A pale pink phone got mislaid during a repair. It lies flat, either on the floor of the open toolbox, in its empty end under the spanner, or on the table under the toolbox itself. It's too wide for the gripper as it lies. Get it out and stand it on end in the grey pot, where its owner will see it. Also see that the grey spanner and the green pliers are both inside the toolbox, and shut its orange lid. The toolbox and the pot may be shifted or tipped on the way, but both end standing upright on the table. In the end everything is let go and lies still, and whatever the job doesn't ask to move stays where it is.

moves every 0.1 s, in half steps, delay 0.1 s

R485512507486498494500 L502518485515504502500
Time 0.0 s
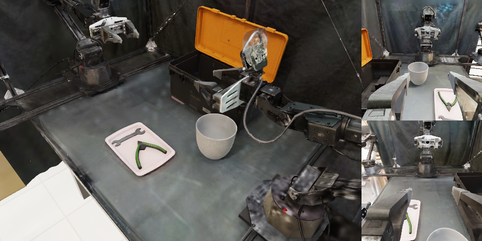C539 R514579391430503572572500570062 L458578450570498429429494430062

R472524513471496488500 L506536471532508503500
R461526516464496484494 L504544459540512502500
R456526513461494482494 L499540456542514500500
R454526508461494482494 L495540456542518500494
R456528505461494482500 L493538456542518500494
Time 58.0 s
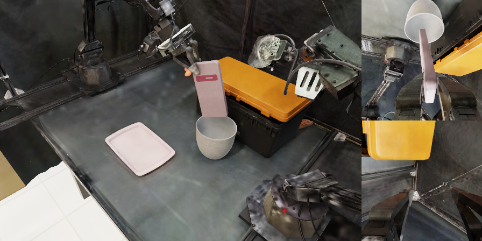C539 R586581390543567560539426554057 L512584403553582478537501593016

L510512493
L508506493
L506502498
hold
hold
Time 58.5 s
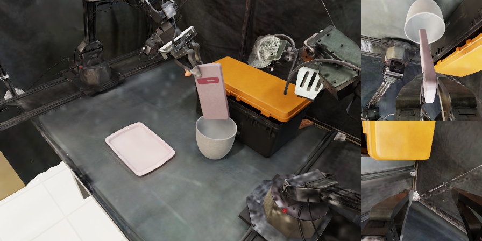C539 R586581390543567560539426554057 L513586402553581477538501592016

hold
hold
L505528496510502505490
L512556490520502511490
L514578490521500515490
L514580492519500513490
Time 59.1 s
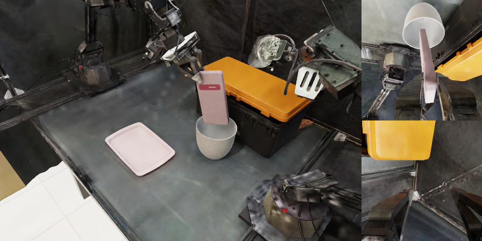C539 R586581390543567560539426554057 L514592401550585482539496592016

L509554495511500509490
L510548497507500510490
L514548498505500509490
L514552498505498511490
L508532500502498508490
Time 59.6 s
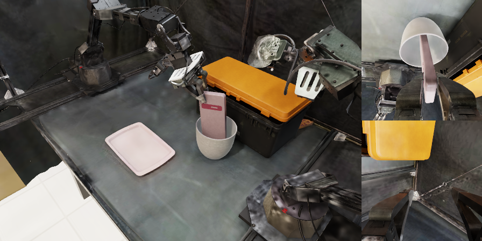C539 R586581390543567560539426554057 L517606400543590489540492591016

L504524499502500506490
L504522499502500506490
L506524498504500505490
L504520501
L502512501
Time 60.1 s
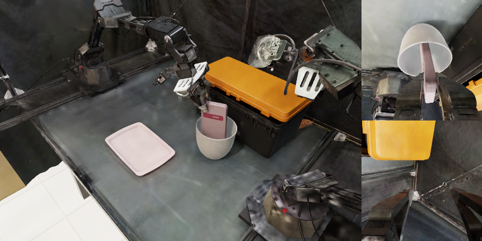C539 R586581390543567560539426554057 L519614399538592492540492591016

L502508501501500504490
L502510501
L504512501502500506490
L504510501
L502508501
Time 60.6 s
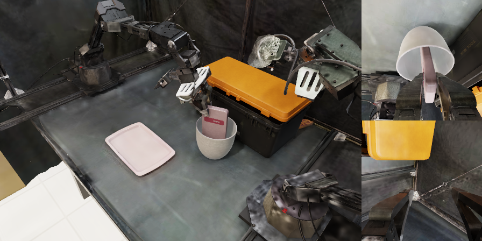C539 R586581390543567560539426554057 L520617399536593492541492591016

hold
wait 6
L499502502501500502531
L499502502501500502531
L501500502501498502524
L498500499502500499505
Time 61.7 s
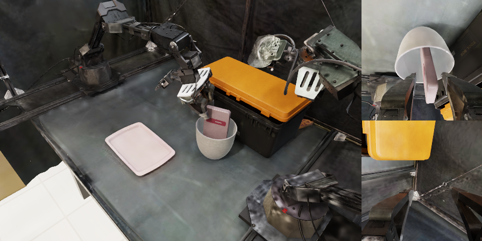C539 R586581390543567560539426554057 L520617399535593493541492591045

L497498497
L499498496
L497498497
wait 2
L483472505
L469446514
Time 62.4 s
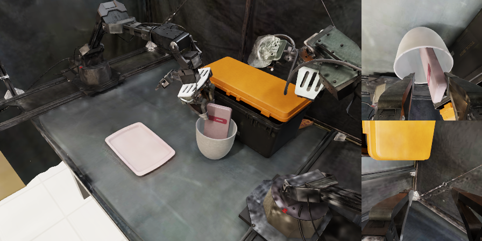C539 R586581390543567560539426554057 L520617400535593493540491591045

L449418524
L433402527
L420402533
L415404536
L440438524
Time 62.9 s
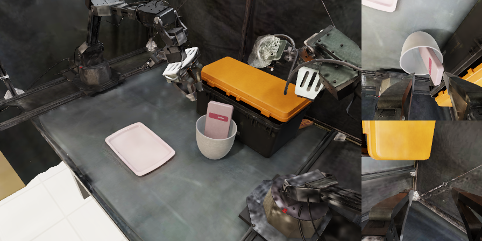C539 R586581390543567560539426554057 L507600406536593493540491591045

L470470511
L489496505
L495500504
L496498501
L498496501
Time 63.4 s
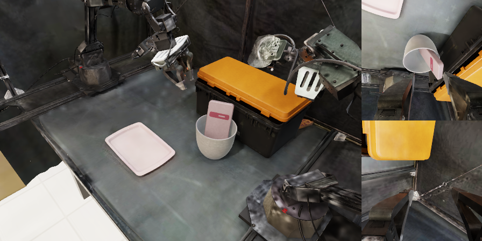C539 R586581390543567560539426554057 L504596407535593493541491591045

hold
hold
hold
hold
hold
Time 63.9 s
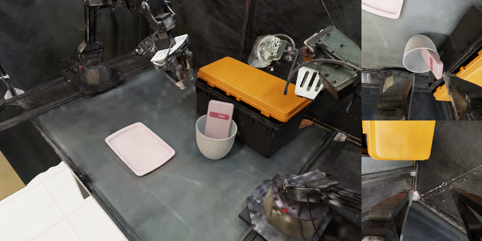C539 R586581390543567560539426554057 L503596407536593493541491591045

hold
hold
hold
hold
hold
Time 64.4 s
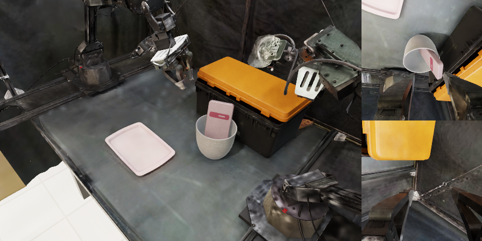C539 R586581390543567560539426554057 L503596407535593493541491591045

hold
hold
hold
hold
hold
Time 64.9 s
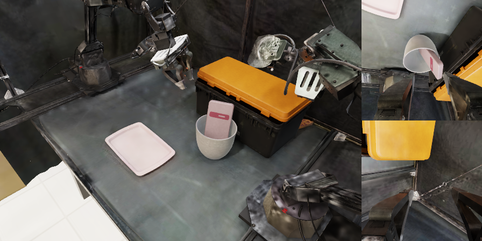C539 R586581390543567560539426554057 L503596407535593493541491591045

done
